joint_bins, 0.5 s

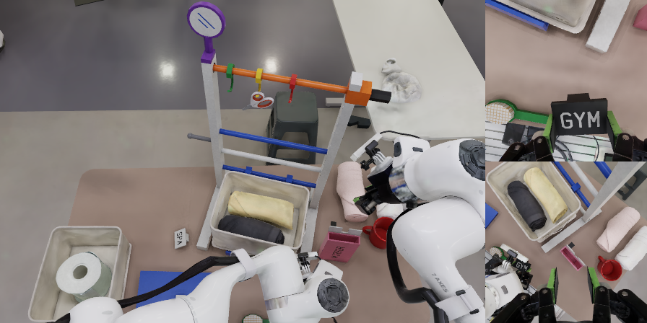R joints 29 -36 -11 -114 -3 100 -22, 412 -302 451, 32 20 -93, 66 -75 7, 42. L joints -68 18 -3 -103 16 123 -93, 263 -191 102, 23 2 -97, 24 -97 4, 62. Camera 3 -10 1233, 55 0 -84, -1 -100 0

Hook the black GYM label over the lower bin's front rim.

141 155 139 152 131 113 123 124 120 107 135 106 172 133 111 64
